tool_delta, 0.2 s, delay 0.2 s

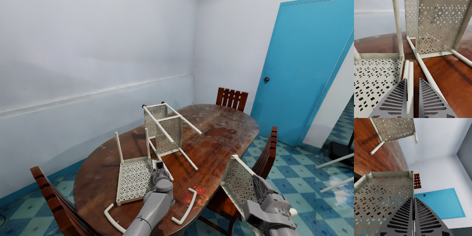R 331 481 412, 16 12 98, 22 -97 8, 2. L -111 697 655, -21 51 84, 97 0 25, 28. Base. Camera 729, 1 45 89, 100 -1 0

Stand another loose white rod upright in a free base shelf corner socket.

R500500500500500500498 L499502504500501499501 B500500500
